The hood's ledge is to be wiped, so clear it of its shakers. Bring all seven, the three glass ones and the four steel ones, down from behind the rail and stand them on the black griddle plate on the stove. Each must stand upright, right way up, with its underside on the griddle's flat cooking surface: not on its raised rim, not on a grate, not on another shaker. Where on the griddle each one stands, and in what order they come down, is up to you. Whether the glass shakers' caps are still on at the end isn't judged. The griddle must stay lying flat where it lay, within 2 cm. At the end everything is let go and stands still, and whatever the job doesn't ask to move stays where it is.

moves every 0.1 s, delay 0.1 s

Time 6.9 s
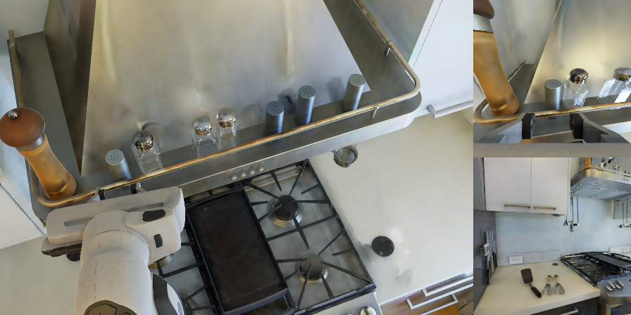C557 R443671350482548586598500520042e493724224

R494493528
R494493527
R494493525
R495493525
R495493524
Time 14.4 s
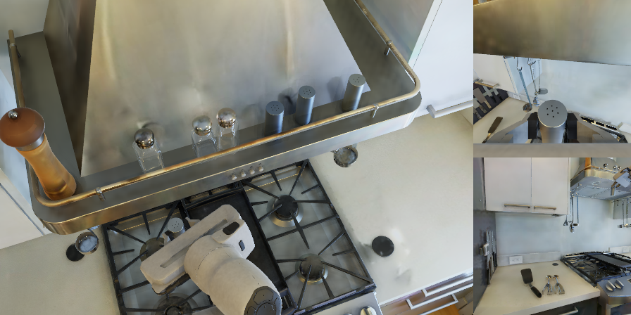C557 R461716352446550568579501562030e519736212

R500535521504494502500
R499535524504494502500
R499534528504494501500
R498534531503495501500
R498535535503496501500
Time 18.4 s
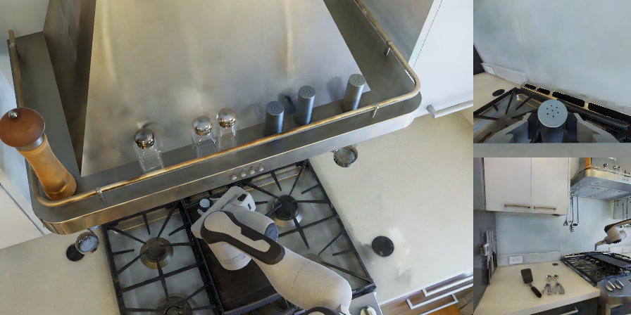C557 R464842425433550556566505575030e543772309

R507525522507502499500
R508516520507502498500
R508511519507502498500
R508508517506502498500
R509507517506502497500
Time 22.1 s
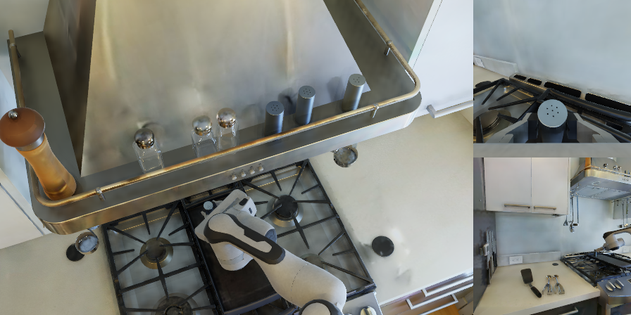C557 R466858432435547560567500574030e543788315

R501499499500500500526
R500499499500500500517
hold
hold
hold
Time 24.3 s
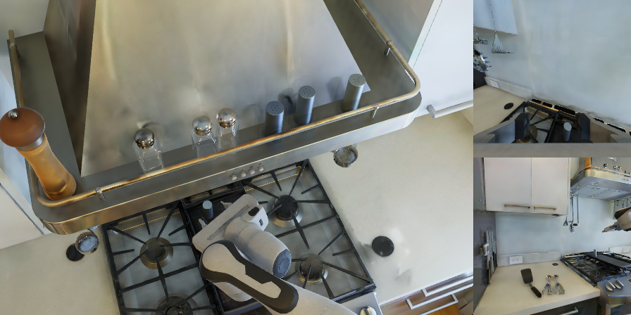C557 R472799399440542568575499567055e549748274

R499445455494510496500
R499445457493510497500
R499445459494510498500
R499443462494510499500
R499440463495510500500
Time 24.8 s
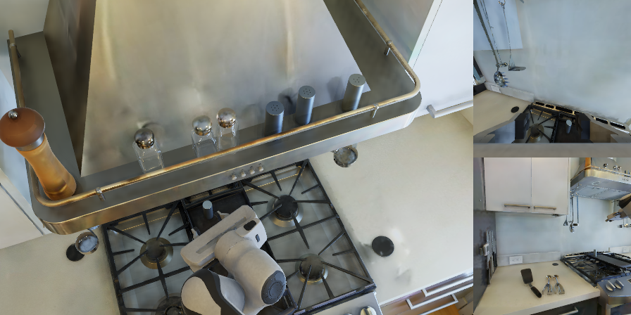C557 R470775381449546572581498559055e533732244

R499436462497509501500
R498431460498508502500
R498424456500507503500
R500437466501504503500
R500434463501504503500
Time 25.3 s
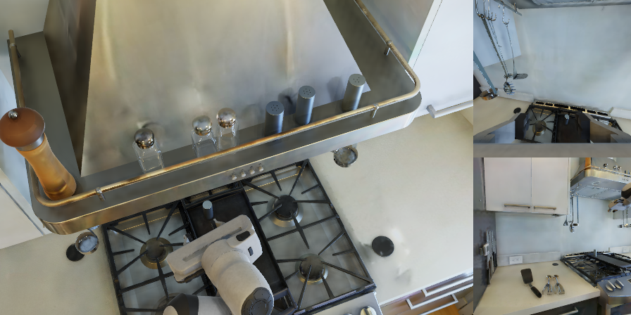C557 R469755368459551576587498549055e514730220

R498430462501504503500
R495421460501505502500
R495435469501504502500
R494431471501505502500
R494427473501505502500
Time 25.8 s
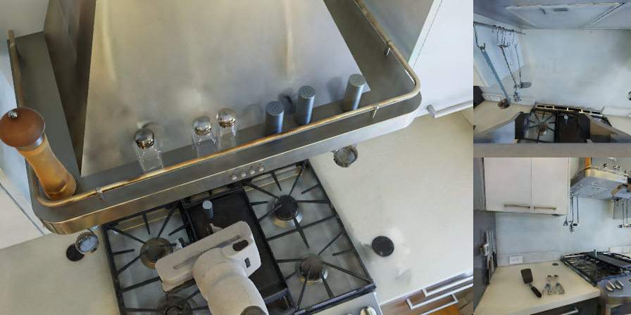C557 R468735356463550578590499544055e507736206

R491416475500506501511
R492432480500504501511
R491428482501504501508
R490424487501505501500
R487414490500505501500
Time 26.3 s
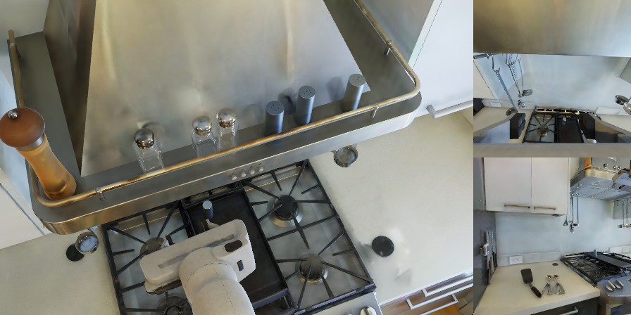C557 R466714349468550580593499538065e500737203

R488430495500504501500
R485426503500504501500
R484423509499504501500
R483417510499504501500
R482414510499504501500
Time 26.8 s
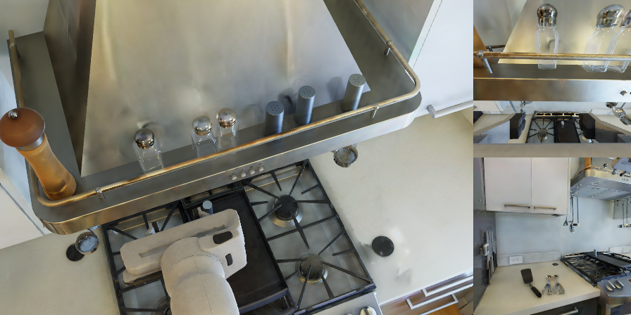C557 R463691347473550582595499532065e495733208

R484426508500503501500
R486440506
R490458503
R493471499
R494478496
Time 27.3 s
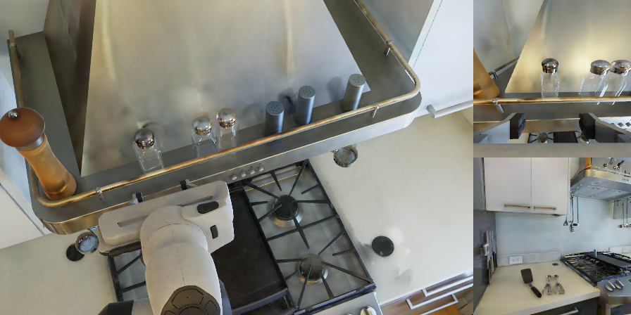C557 R459674351476551583596499529065e491727219

R494481493
R494482492
R494482492
R495484494
R496488496
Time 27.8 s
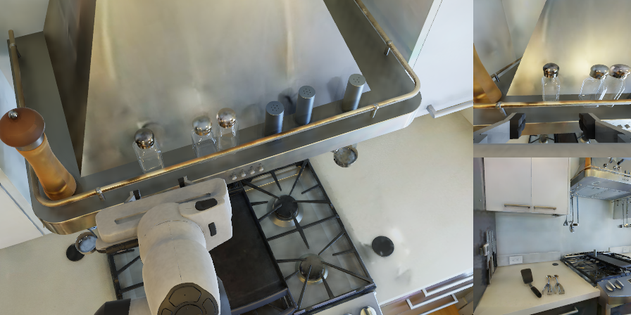C557 R459671350476551583596499529065e491726220

R498493499
R499497501
hold
hold
hold
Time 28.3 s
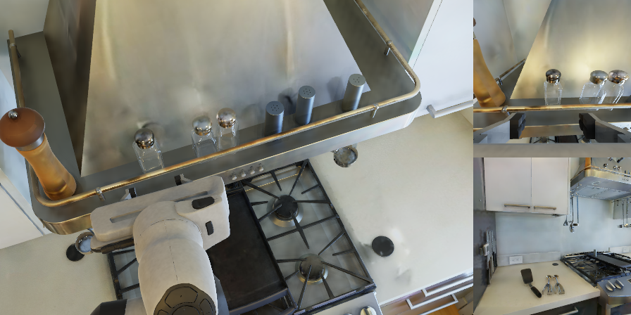C557 R458668349475550583596500529065e491726222

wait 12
R499502502
R498503505500501500500
R494506519500502500500
R491510532500504501500
R492509532500503501500
R492509538
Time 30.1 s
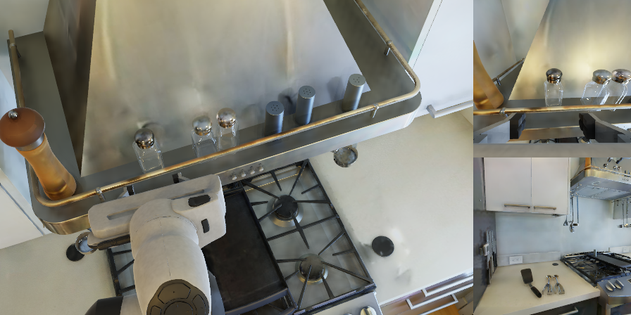C557 R456670352477550583596500527065e490725223

R493507538
R495504531
R495502529
R495500526
R495499525
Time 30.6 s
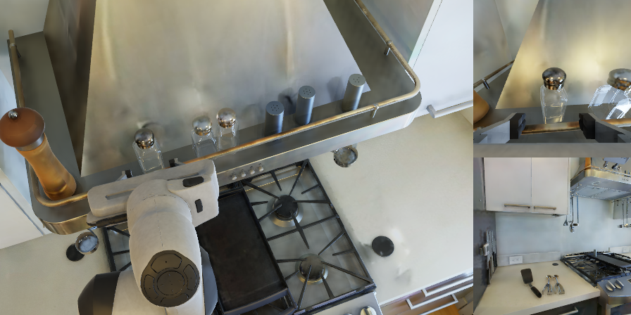C557 R454674361477551583596500527065e489723228

R495498524
R496498523
R497498522
R497498521
R497498521
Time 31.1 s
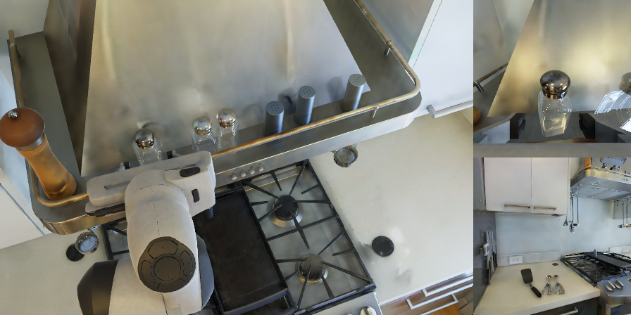C557 R453674365477551583596500527065e489722231

R497498520
R497497517
R498497514
R499497512
R499497511
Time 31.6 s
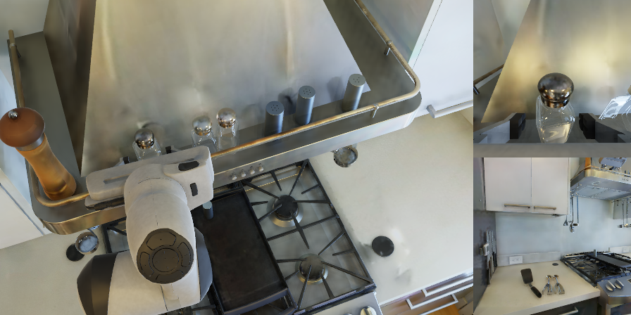C557 R452675368477551583596500527065e488722233

R500497511
R499497510
R499498508
R499499505
hold
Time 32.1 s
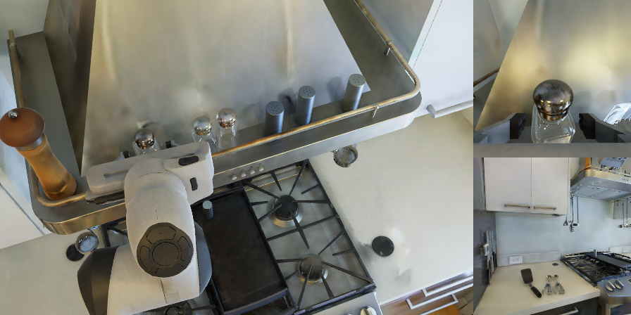C557 R452674371477550583597500526065e488721235

hold
R501500497
R501500497
R501501498
R501501498
R501501498
R501501498
R501501498
R501501498
R501501498
R501501498
R501501498
R501501498
R501501498
R501501498
R501501498
R501501498500501500495
R501501498500501500495
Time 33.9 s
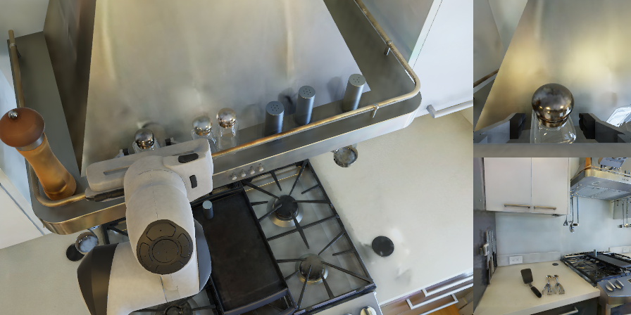C557 R452674371477550584597500526063e488721236

R500501498500501500493
R500502498500501500493
R500502499500500500493
R500502500500500500493
R499501500500500500493
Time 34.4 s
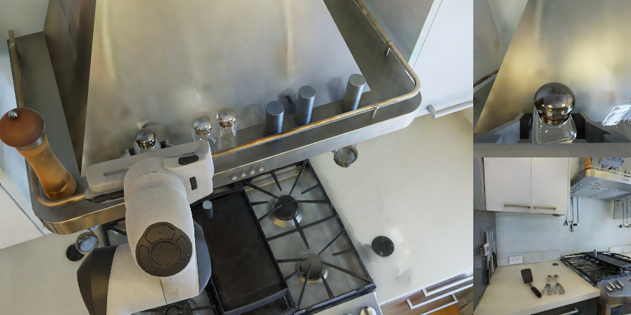C557 R452674371478550584597500525046e488721236

R499500501500500500495
R499500501500500500493
R499500501500500500495
R499500501500500500495
R499490502500500500506
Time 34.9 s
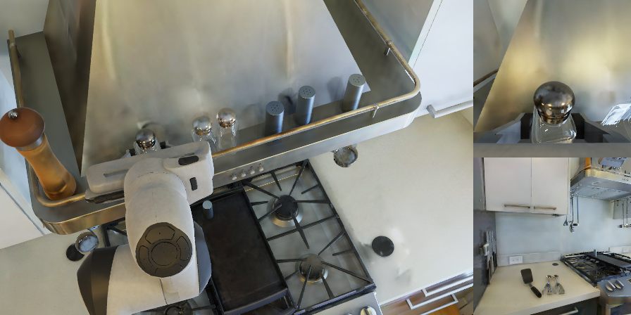C557 R452674371478550584597500525044e488721236

R498481503
R498466503
R498453504
R503450499
R507453494
R514466486
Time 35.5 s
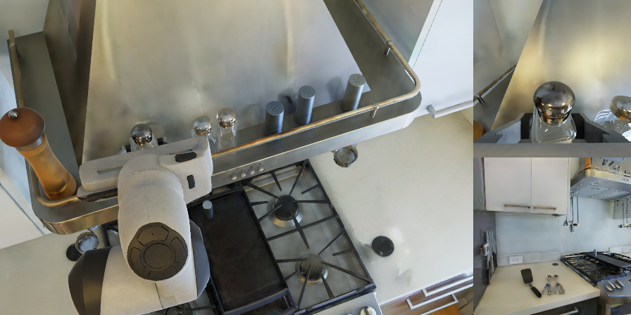C557 R453664366479550584597500524044e487721238

R518478477
R521487470
R523497463
R524504457500496500500
R523511456500494500500
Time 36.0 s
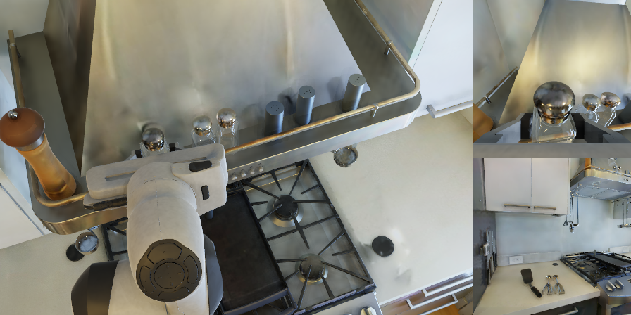C557 R460657358482550585598500521044e488721235

R521524463499492500500
R518535472499490500500
R514545484499488500500
R511549494501488501500
R509550499502488502500
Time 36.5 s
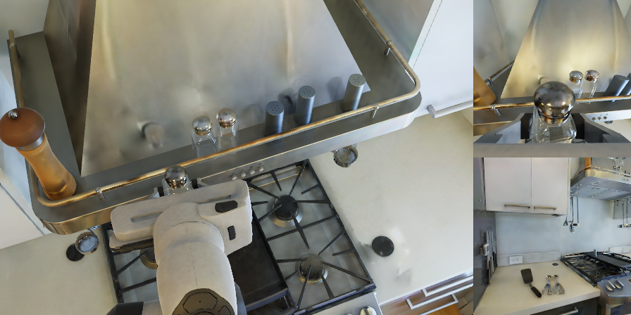C557 R468667347480552583597499524044e492726221

R507549501502488502500
R507548500502488502500
R507546500502488502500
R506545501503488502500
R506545503503488502500
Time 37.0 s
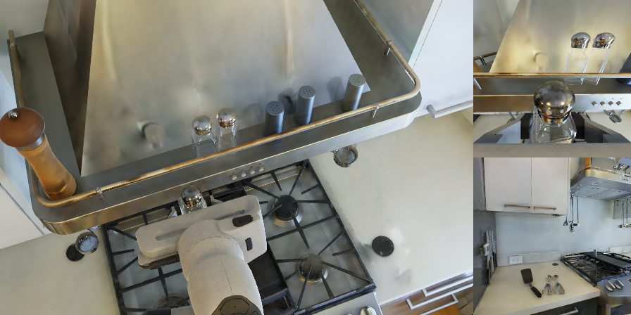C557 R472686349475553581595499531044e497731212

R505544504503488502500
R504543506503488503500
R504542508503488503500
R503541510503489503500
R502540513503489503500
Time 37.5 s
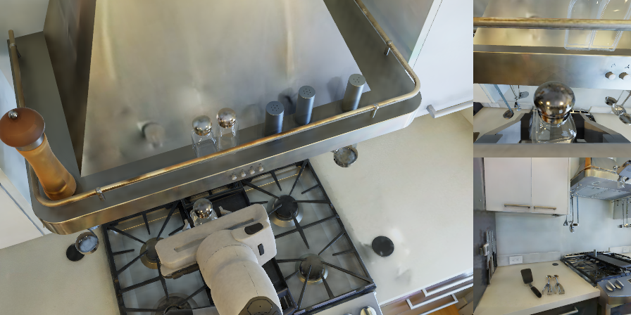C557 R475705352469553579593499538044e502734208

R502538515503489503500
R501537517503490503500
R501536519503490503500
R500535522503490503500
R499534525503491503500
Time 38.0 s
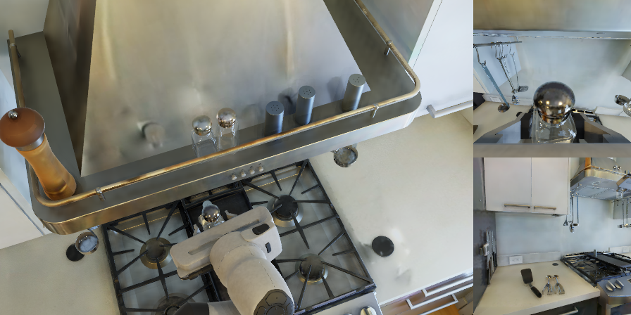C557 R477722358463553576590499544044e508735209

R498534529503491503500
R498534533502492502500
R498535537502492502500
R498536539502492501500
R498536540502493501500
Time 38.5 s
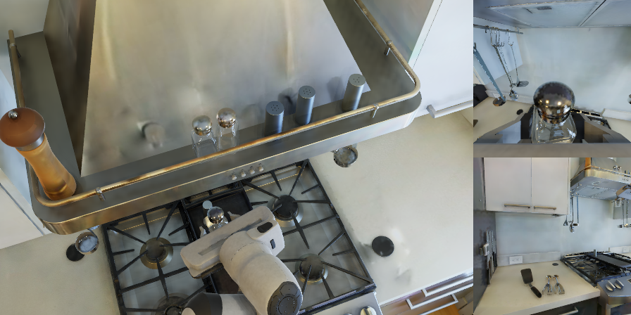C557 R479737365457551574586500551044e515734214

R498536540501493501500
R499536540501494501500
R499536540502494501500
R499537540502494500500
R499538540502495500500
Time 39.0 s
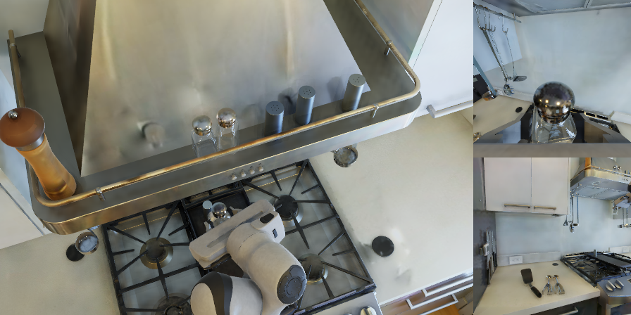C557 R480753375451551571583501556044e522731226

R499538539502495500500
R500538539502495499500
R500538540502496499500
R501537541502496499500
R501536542502497499500
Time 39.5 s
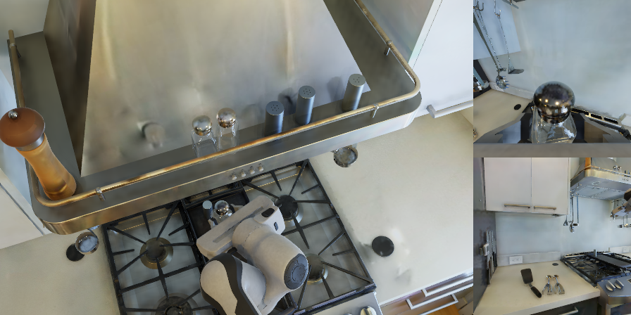C557 R480769384446550568579502561044e529730240

R502536542502498498500
R502535543502499497500
R502535542502500497500
R503535542502501497500
R503535542502501497500
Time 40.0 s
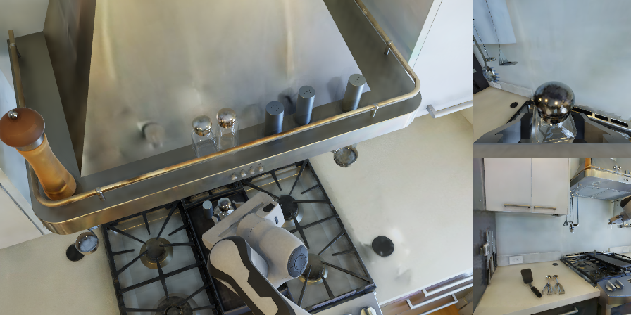C557 R481787395443550566577503564044e537734258

R503534541502501497500
R503534540503501497500
R504533539503500498500
R504533538503500499500
R504533538504499501500
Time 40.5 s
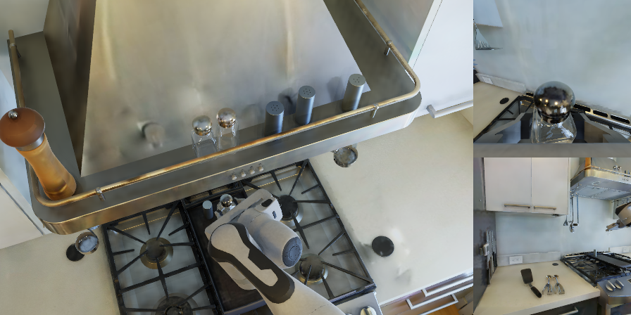C557 R482801405446553566578502563044e539738273

R504533539504499501500
R504534539505499501500
R504536540505499501500
R504537540505499501500
R504537541505499500500
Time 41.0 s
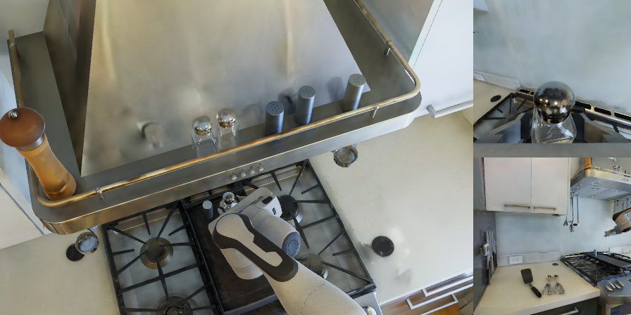C557 R483816414446553566578503562044e542747287

R504538541505499500500
R505538542505499499500
R505538542505499499500
R505539541505499499500
R505541540505500498500
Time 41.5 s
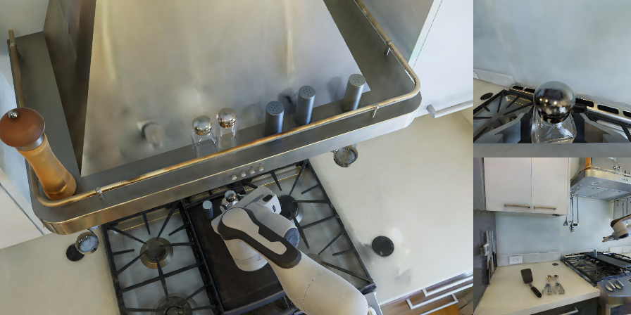C557 R484833424444552565577504563044e545761299

R506542539505500498500
R505544534505500498500
R505542529505500497500
R505537524505500497500
R505531521505500497500
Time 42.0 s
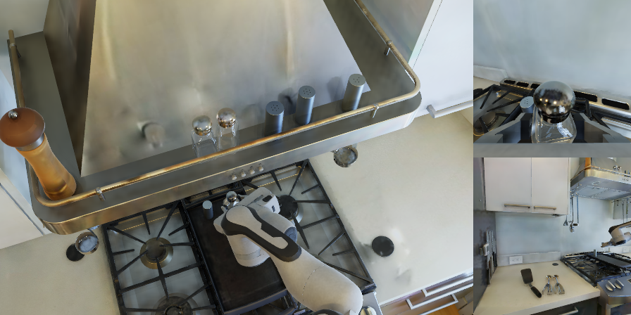C557 R485849431444551565577505563044e546774307

R505521519505500497500
R505517517505500496500
R505514516504500496500
R505513514504500496500
R505512514504500495500
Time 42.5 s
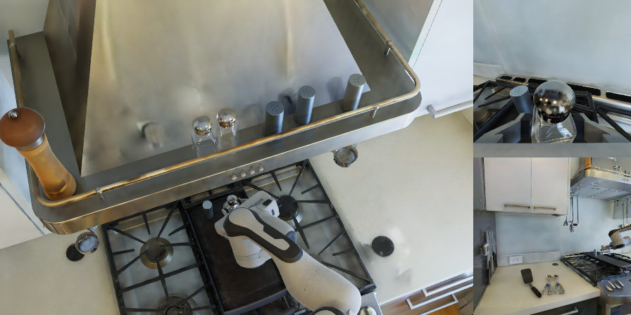C557 R485855432443550565577506563044e547782310

R505509514504500495500
R505509514504500495500
R504510513504500495500
R504511513504500495500
R504511513504500495500
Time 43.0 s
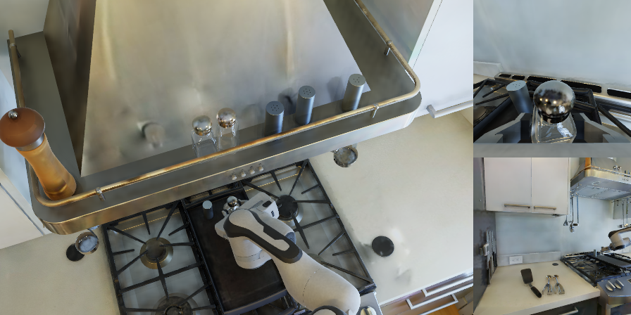C557 R485858432443550565577506563044e547784310

R505508513505500496500
R505506514505500496500
R506504513504500496500
R505502513504500496500
R505501513504500495500
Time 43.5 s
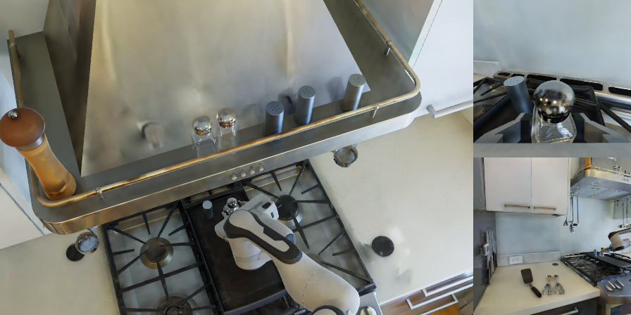C557 R485861433443550565577506563044e547786311

R505501512504500495500
R504502511503500496500
R502502508502500497500
R501502504
R501501501
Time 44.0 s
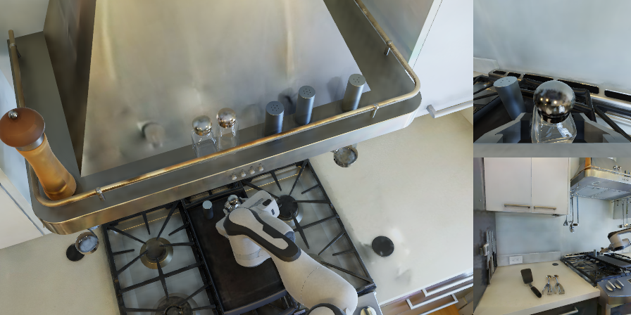C557 R486861436445550567577500563044e546787312

hold
hold
hold
hold
hold
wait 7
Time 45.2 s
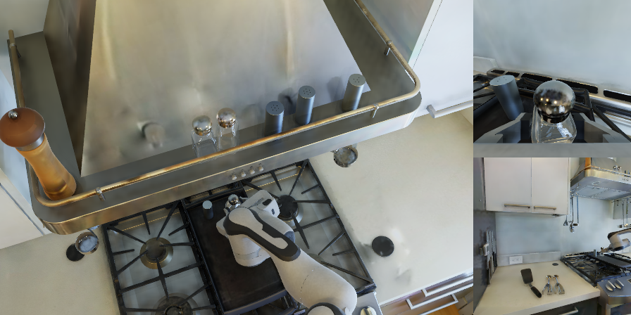C557 R486861436446550567578500563044e546787312

R499499499
R498499499
R498499499
R498499499500500501526
R499499499500500501526
R499500499500500501518
hold
R501502499
R500502499
